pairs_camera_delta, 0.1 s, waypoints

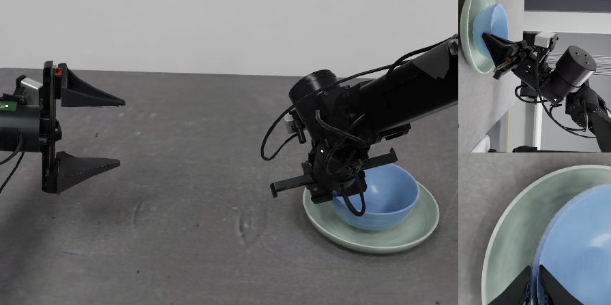R 145 58 872, 5 39 92, 97 -24 5, 4. L -146 -24 755, 97 5 24, 17 -84 -52, 83. Camera 592, 0 -83 -56

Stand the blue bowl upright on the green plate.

R: position x=+3 y=+3 z=+2 rotation rx=+0.1 ry=+0.8 rz=-0.2 grip=-4 | L: position x=-1 y=+1 z=+2 rotation rx=+0.2 ry=+0.0 rz=+0.0 grip=+1
